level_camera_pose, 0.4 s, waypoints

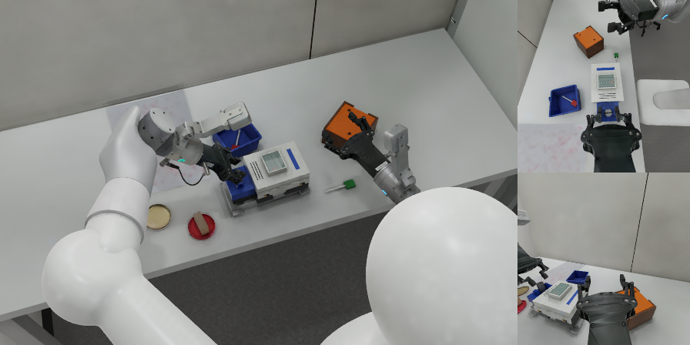R 177 937 711, -60 -7 80, 80 -5 60, 70. L -52 984 638, 60 77 22, 35 0 -94, 32. Camera 1119, 0 84 54, 100 0 0
R544734428440493580580495560070 L487746410560577522535500406032

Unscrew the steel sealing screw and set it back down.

L487751410560577523535501407033
